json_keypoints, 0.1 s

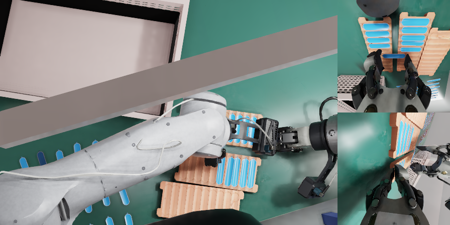R 275 -239 21, 13 80 -58, 9 58 81, 0. L 292 -144 45, -7 -20 -98, -93 36 0, 56. Camera 205 -17 1186, 15 -4 -99, -23 -97 0
{"right": {"points": [259.7, -335.3, 90.9, 274.3, -244.9, 12.8, 276.2, -233.3, 29.0]}, "left": {"points": [300.9, -120.3, 161.8, 256.7, -130.6, 44.4, 327.4, -158.1, 44.8]}}

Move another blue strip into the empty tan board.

{"right": {"points": [259.9, -335.5, 91.1, 274.6, -245.1, 13.0, 276.5, -233.6, 29.2]}, "left": {"points": [282.0, -111.1, 160.6, 239.8, -122.3, 43.5, 304.6, -148.0, 43.4]}}
